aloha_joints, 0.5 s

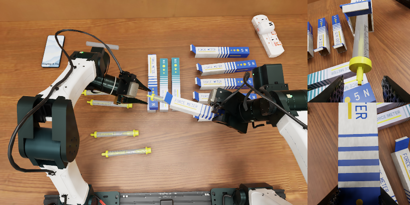R joints 2 75 59 -62 -27 -66, 247 -167 161, 17 47 -87, 94 -34 0, 32. L joints -7 117 83 -68 66 115, 325 56 143, -20 -90 -39, -94 28 -18, 39. Camera 68 26 801, 34 0 -94, -3 -100 -1
[-0.121, 2.048, 1.441, -1.190, 1.154, 2.011, 0.40, 0.030, 1.313, 1.024, -1.081, -0.476, -1.160, 0.33]

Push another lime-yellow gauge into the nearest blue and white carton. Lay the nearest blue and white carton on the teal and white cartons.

[-0.121, 2.040, 1.432, -1.158, 1.164, 1.995, 0.14, 0.030, 1.313, 1.024, -1.081, -0.476, -1.160, 0.30]
